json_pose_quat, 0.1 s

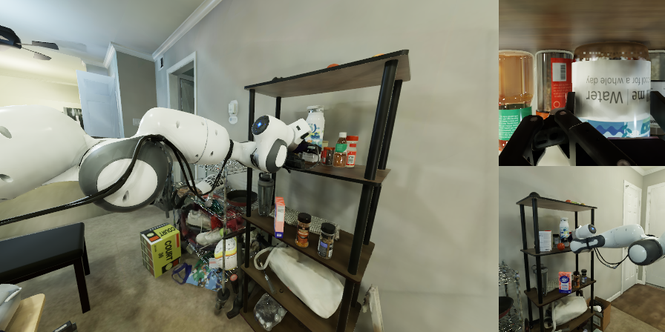R 995 -22 51, 96 -2 -29, 2 100 -1, 73. Camera 289 -379 124, 67 71 -20, 73 -68 5
{"arm": {"position": [0.995, -0.022, 0.051], "rotation": [0.595, 0.004, 0.803, -0.008], "gripper": 0.073}}

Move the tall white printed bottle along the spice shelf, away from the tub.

{"arm": {"position": [0.986, -0.025, 0.053], "rotation": [0.593, 0.004, 0.805, -0.008], "gripper": 0.066}}
